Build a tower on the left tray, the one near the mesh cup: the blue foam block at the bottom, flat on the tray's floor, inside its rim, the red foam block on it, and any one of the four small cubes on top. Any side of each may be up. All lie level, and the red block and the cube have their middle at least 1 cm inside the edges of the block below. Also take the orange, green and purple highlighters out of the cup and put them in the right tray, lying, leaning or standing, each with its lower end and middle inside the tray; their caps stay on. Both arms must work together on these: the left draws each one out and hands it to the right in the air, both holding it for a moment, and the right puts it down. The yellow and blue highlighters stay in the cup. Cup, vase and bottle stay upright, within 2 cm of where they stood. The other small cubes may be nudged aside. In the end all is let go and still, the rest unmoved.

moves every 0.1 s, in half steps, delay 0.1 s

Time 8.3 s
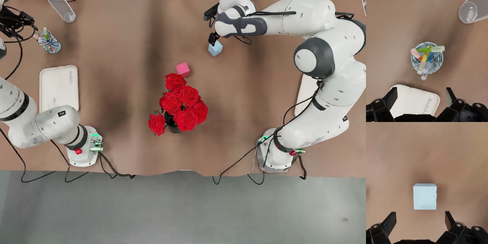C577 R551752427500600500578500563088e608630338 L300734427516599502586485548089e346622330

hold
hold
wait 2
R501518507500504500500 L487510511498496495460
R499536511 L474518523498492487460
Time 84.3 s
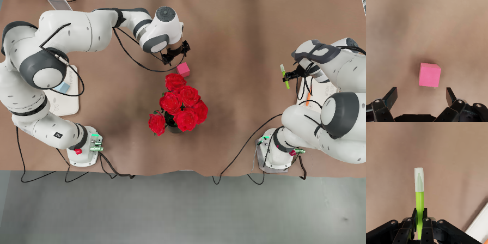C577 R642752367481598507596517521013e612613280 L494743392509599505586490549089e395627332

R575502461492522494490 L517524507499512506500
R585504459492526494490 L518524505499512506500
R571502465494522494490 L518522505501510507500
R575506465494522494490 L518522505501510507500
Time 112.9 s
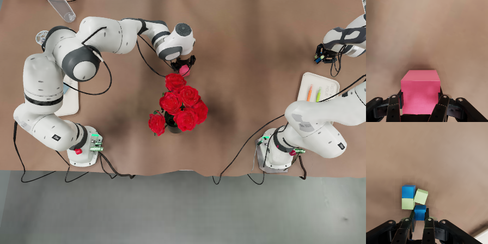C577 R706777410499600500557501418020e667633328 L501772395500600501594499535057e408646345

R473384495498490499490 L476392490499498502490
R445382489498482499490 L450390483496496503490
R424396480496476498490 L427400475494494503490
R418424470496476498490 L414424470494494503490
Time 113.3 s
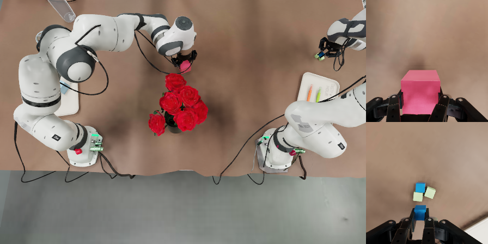C577 R702763414499600502563502422020e662629325 L501759397501600503593498536057e405641342

R409454463496474498490 L395452462494492503490
R404472463496470498490 L382470457494492503490
R399480464496468498490 L377480455495490502490
R419484468497474496490 L397482459496492500490
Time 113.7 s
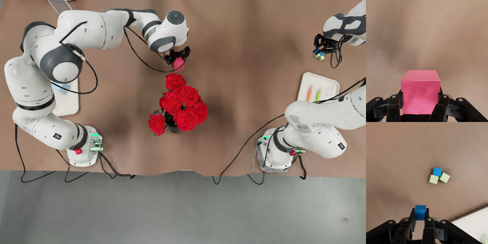C577 R688759413498600501574502432020e656623322 L489755395499600502591500541057e399634338

R420482471497474496490 L396482460496492498490
R418482475500472496490 L395480460496492498490
R408482476500470496490 L387480458496492498490
R425482476500476496490 L400482462496494498490
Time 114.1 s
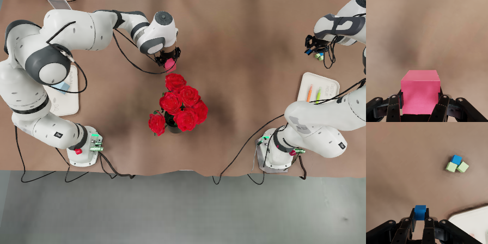C577 R676758412498600499583502444020e651621321 L477754393499600501589501546057e393628334

R424482477501474494490 L396480460499494497490
R424482477503472495490 L394482461499494497490
R414484479503470495490 L386482459499492497490
R429486480503476495490 L400482462499494497490
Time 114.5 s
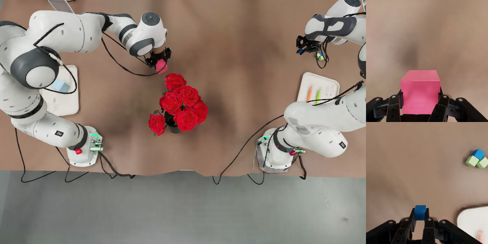C577 R664757412498600499590502456020e646619319 L465753391499600500586501551057e388622328

R427486479503474495490 L397482463501494498490
R424486480503472495490 L394482461501492498490
R416486480503470495490 L386484459501492498490
R432488479503476495490 L401484465501494498490
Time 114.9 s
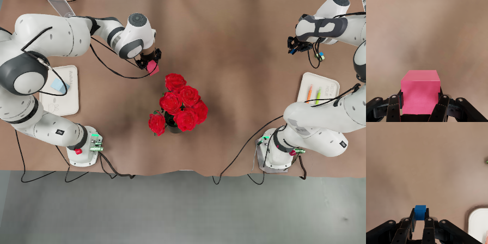C577 R651756412498600498595502469020e642618318 L453752389499600499584501555057e383618322

R431488481503474495490 L397484468501492498490
R428488482503472495490 L395484467501492498490
R419490482503468495490 L389486466501492498490
R434490483503474495490 L405486470503494499490
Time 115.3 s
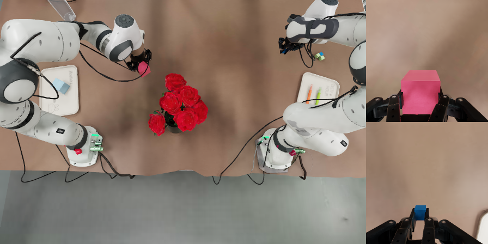C577 R639755412498600498599502483020e638617318 L441751387499600499581502559057e379615315

R432490482505474496490 L403486469503494499490
R430490483505472496490 L402486468503492499490
R421490483505470496490 L394488466504492497490
R437492482504476493490 L409488472504494497490
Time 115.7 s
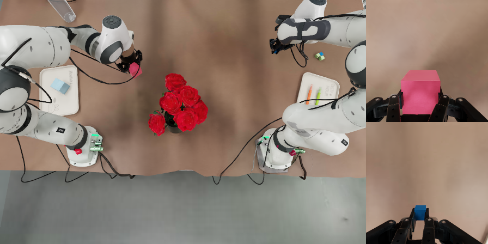C577 R627754411497600498600503497020e635617318 L430750385499600499578502563057e376613308

R434492483504474493490 L407488471504494497490
R432492484504472493490 L408488469503492499490
R424494485504468493490 L402490468503492499490
R441494487504474493490 L416490471503494499490
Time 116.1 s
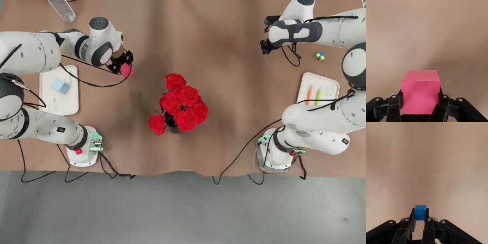C577 R614754410497600498599503511020e632616318 L419750383499600499575501566057e373612301

R440496489504474493490 L416490471503494499490
R438496492504470493490 L414490470503494499490
R429496494504466493490 L409492467501492498490
R443498497504472493490 L421492469501494498490
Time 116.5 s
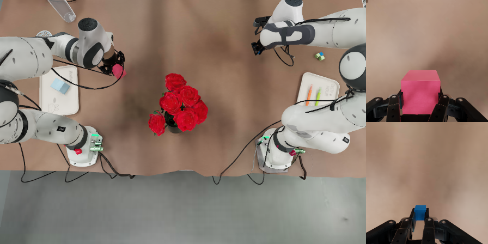C577 R602753409498600499597503524020e630616318 L408749382499600499572501569057e370611296

R436500500503472495490 L419492468501494498490
R431502502502470496490 L420492467501494498490
R418504504502466496490 L414492465501492498490
R435504504500472496490 L428492466501494498490
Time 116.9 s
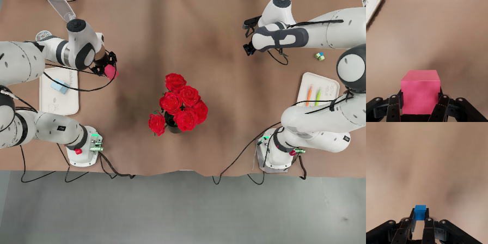C577 R591753409498600500592502538020e628617319 L399748381499600499569501572057e368611291

R433504503500472496490 L428492466501494498490
R430504503500470496490 L428492466501494498490
R419504502500468496490 L421492465501494498490
R436504502498474495490 L432492466
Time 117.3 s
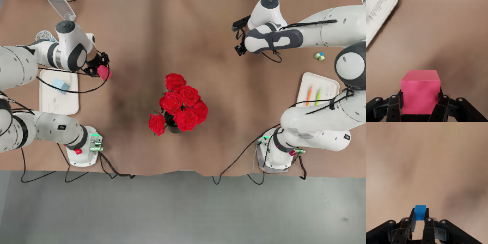C577 R579753409498600501586501551020e627619323 L390748380500600500566500575057e367611286

R431504502498472495490 L431492463500496500490
R427504504500470496490 L431492463500496500490
R418504504500466496490 L425492462499494502490
R435504504500472496490 L436494463
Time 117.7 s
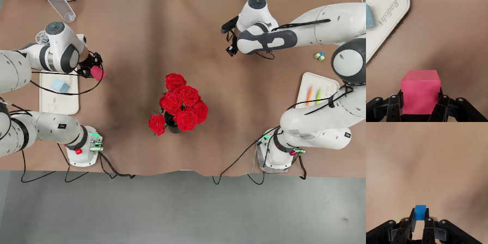C577 R567753408498600500578501563020e626621328 L382747379501600501563499577057e366612283

R432504504500472496490 L434494462497496501490
R428506507500470496490 L432494461
R417506508500466496490 L425494462498498504490
R433506507500472496490 L436494463
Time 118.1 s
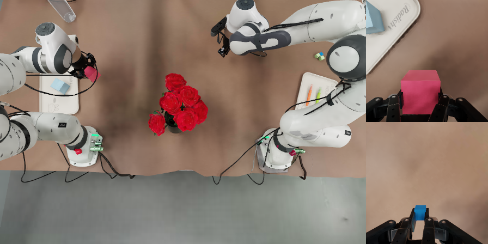C577 R555754408498600500568502573020e624624333 L374747377501600501561499580057e365612280

R430506508500472496490 L438494463498498504490
R428508511501470494490 L438494463498498504490
R420508514503468495490 L434494462497496501490
R436508513503474495490 L443496463
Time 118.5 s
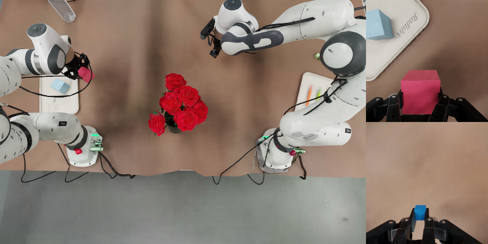C577 R543754407498600499557502582020e621628338 L367746376501600501558499581057e365613277

R432508513503472495490 L445496464497498501490
R431508515503470495490 L446496462498498504490
R419508516503468495490 L443496463
R434508517503474495490 L452496463
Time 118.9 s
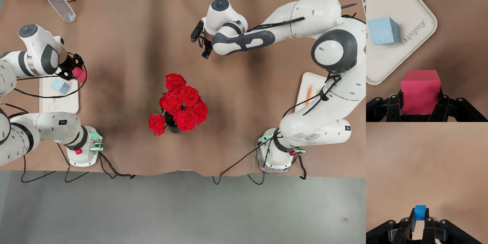C577 R531755407498600498545503589020e617633343 L360746376501600501556499583057e365613276

R430510517505472496490 L452496463497500501490
R427510518505470496490 L453496461497498501490
R417510519505468496490 L450496462
R433508519506474494490 L458496464
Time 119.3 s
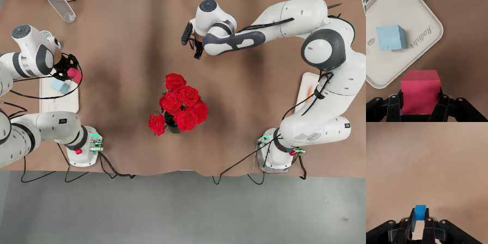C577 R520756406498600498531503595020e611638347 L354746375501600501554499584057e366613275

R429510519506474494490 L458496464496500503490
R425512521506472494490 L458498464496498503490
R415514523505468496490 L455496462
R434510521505476496490 L463496464
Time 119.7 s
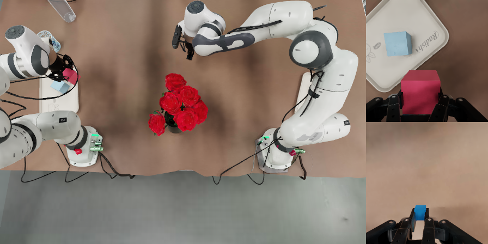C577 R508758406498600498518503598020e604645350 L349745374500600501552499586057e366613275

R440530523505478496490 L461496463497500501490
R447548524506480497490 L460496465497498501490
R456550524506482497490 L463496467
R467566523506486497490 L457496466
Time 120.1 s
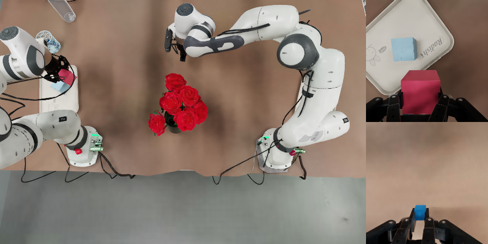C577 R499763406499600497507503600020e598652353 L344745372500600501550499587057e366613275

R479568523506492497490 L457494466497500501490
R487556525506496497490 L462494469
R490544524507498499490 L466494470
R489532526509498500490 L469494472497500501490
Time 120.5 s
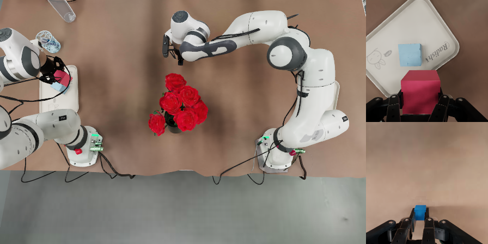C577 R497773405500600496504504600020e594659355 L338745371500600501548499588057e367613275

R491526525509498500490 L471492473
R491526525511498501490 L471494473
R492516523511498501490 L470494475497500501490
R492508523511498501490 L471494473
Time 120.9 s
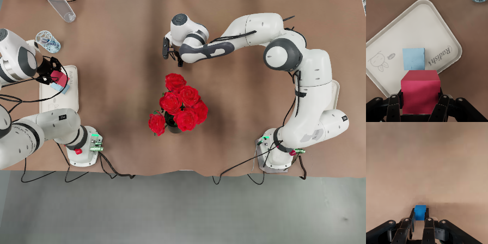C577 R497777406501600496504504600020e592661355 L335745370500600502547499588057e367613275

R493500521509498500490e500510504 L473494474
R493496521509500500490e503506504 L475496475
R492496519508500502490 L479496475496502500490
R492496516506500501524 L479496475
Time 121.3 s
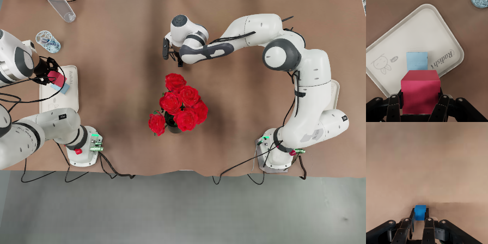C577 R497778407501600497502503600020e592662356 L332744370500600502546498589057e367613275

R493496512506502501524 L477498474
R494496506504502502524 L479498475496502500490
R498498504502504501516 L485500476
R500498500499502502506 L490500476494502499490
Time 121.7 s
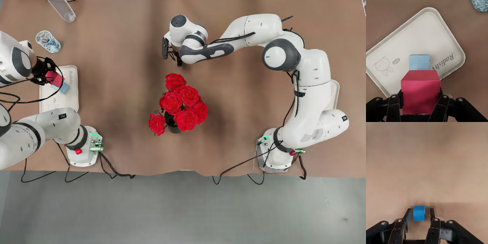C577 R496777408501600500502500600044e592663356 L329744370500600503545498589057e367613274

L493500478494502499490
L495500479494504499490
L495500479494504499490
L496500482
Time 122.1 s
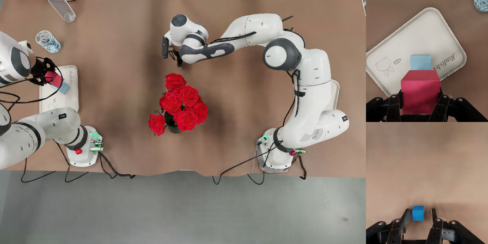C577 R496777409500600499503501600043e593663356 L329744368500600501545499589057e367613275

L498500487
L499498493
L502498496
L503496499
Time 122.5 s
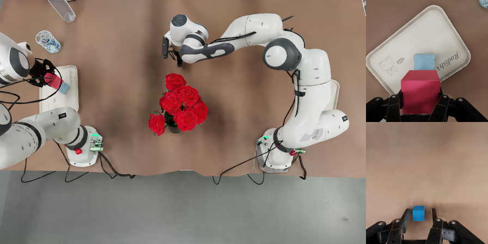C577 R496777409500600499503501600043e593663356 L328745367501600499546500589057e367613275

L502496501
hold
hold
hold
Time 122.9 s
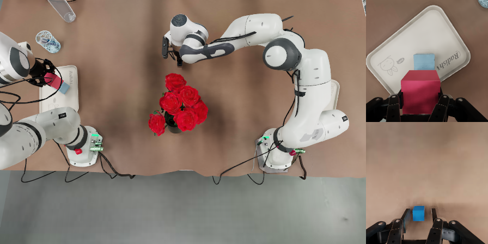C577 R496777409500600499503501600043e593663356 L328744367500600500546500589057e368613274

hold
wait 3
R502482501 L488518505
R502462501 L475536514500498500490
R502442501 L459558521
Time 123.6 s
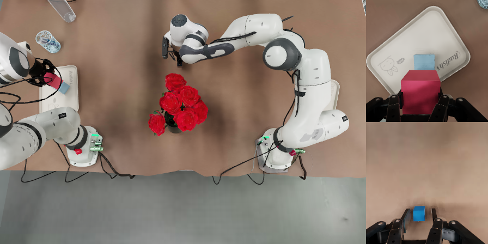C577 R496777408500600499503501600043e593662356 L328744367500600499546500589057e367613276

R506426501 L448578529502498501490
R512422499501500498506 L455578526
R519426494499500497506 L465570522
R526432489497500501505 L477550517
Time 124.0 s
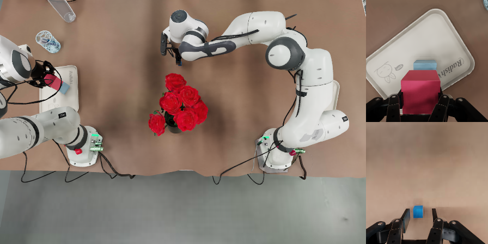C577 R494768410497600502503498600050e594659355 L323753368500600500545500589057e364612285

R530440486495500504500 L484530517
R540432485494500515500 L487518516
R543422487495498527500 L490510515
R548412487497498535500 L491508513504500502533
